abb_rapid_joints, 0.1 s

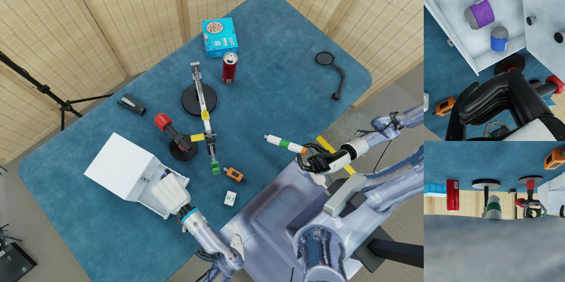R joints 9 -86 6 -87 20 -69 -276, 205 -91 170, 89 28 -36, -30 95 1, 25, tips -23 94 112, -42 113 138, -31 76 72, -48 78 65, -63 79 55. L joints -27 -82 -5 -106 58 84 39, 402 284 125, 35 -41 -84, 93 3 37, 45, tips 12 90 121, 31 126 141, 29 79 84, 44 75 72, 59 76 62. Camera 242 261 920, 22 -19 -96, -65 -76 0
T_ROB_R: MoveAbsJ [9.0,-86.1,5.9,-86.7,19.5,-68.9,-275.9], vmax, fine, tool0;
T_ROB_R: g_MoveTo 24.9;
T_ROB_R: Set_thumb [-22.6,94.3,112.1];
T_ROB_R: Set_index [-42.2,113.2,137.6];
T_ROB_R: Set_middle [-30.5,76.3,72.2];
T_ROB_R: Set_ring [-47.6,78.1,65.2];
T_ROB_R: Set_little [-62.7,79.3,54.8];
T_ROB_L: MoveAbsJ [-27.5,-81.6,-5.1,-105.7,58.0,83.7,39.0], vmax, fine, tool0;
T_ROB_L: g_MoveTo 45.5;
T_ROB_L: Set_thumb [11.8,90.1,120.8];
T_ROB_L: Set_index [30.9,125.7,141.2];
T_ROB_L: Set_middle [28.5,79.2,83.8];
T_ROB_L: Set_ring [43.7,74.6,72.3];
T_ROB_L: Set_little [58.9,76.4,61.9];

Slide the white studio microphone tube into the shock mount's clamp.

T_ROB_R: g_MoveTo 0.0;
T_ROB_R: Set_thumb [-22.6,94.2,112.3];
T_ROB_R: Set_index [-42.2,112.6,137.4];
T_ROB_L: MoveAbsJ [-23.1,-73.7,-1.0,-102.1,73.7,79.6,14.6], vmax, fine, tool0;
T_ROB_L: g_MoveTo 55.0;
T_ROB_L: Set_thumb [11.7,90.3,120.5];
T_ROB_L: Set_index [30.9,126.1,141.3];
T_ROB_L: Set_middle [28.5,79.2,83.7];
